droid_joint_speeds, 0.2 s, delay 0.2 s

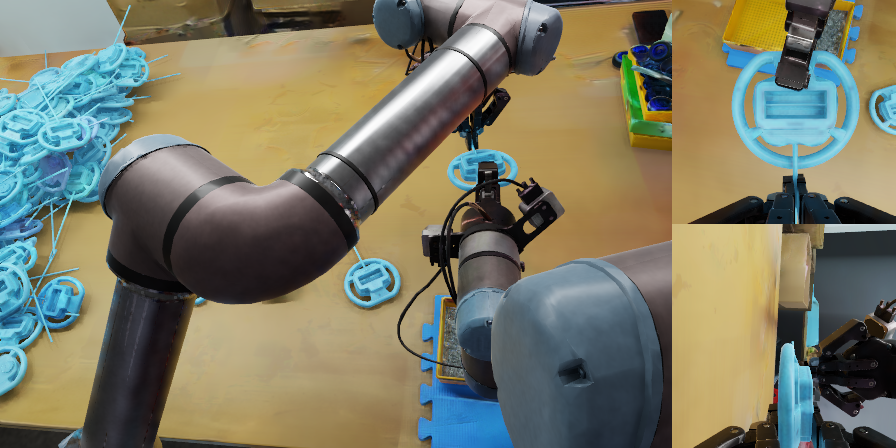R joints 107 -64 130 -234 -110 91, 569 -86 235, 98 -6 -20, 20 5 98, 27. L joints 54 -48 46 -82 -99 -46, 662 -64 222, -17 -8 -98, -20 98 -4, 4. Camera 4 -14 839, 60 20 -77, 12 -98 -16

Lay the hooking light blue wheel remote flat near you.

[0.01, -0.03, 0.03, 0.05, -0.01, 0.01, 0.31, 0.00, 0.00, -0.01, 0.00, 0.00, 0.00, 1.00]
